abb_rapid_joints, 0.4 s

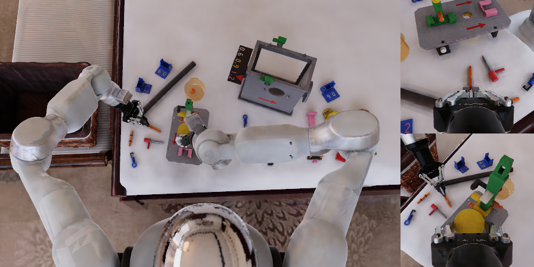R joints 16 61 -77 114 119 -19 58, 430 43 125, 43 27 -86, 53 -85 0, 64. L joints -10 -54 80 -50 -30 -25 63, 499 199 -2, -21 -46 -86, -90 43 -1, 6. Camera 51 11 1278, 31 -1 -95, 0 -100 1
T_ROB_R: MoveAbsJ [16.3,60.9,-76.8,113.7,118.9,-19.2,58.3], vmax, fine, tool0;
T_ROB_R: g_MoveTo 63.9;
T_ROB_L: MoveAbsJ [-10.3,-54.0,80.5,-50.0,-30.2,-25.2,62.7], vmax, fine, tool0;
T_ROB_L: g_MoveTo 5.9;

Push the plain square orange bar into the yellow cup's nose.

T_ROB_R: g_MoveTo 22.8;
T_ROB_L: MoveAbsJ [-11.6,-52.7,80.3,-52.1,-30.2,-23.8,63.4], vmax, fine, tool0;
T_ROB_L: g_MoveTo 0.0;
